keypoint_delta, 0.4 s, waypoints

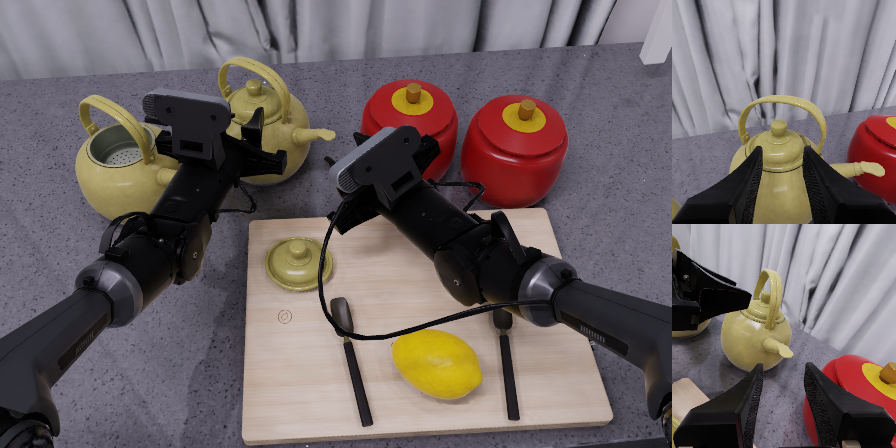R 14 527 492, -55 23 80, 76 -26 59, 38. L -110 506 535, 23 15 96, 97 -1 -23, 35. Camera 641, 0 80 60, 100 0 0

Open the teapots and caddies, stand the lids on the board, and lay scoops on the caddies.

R500501500497500497504499502 L498488500499495501508495501
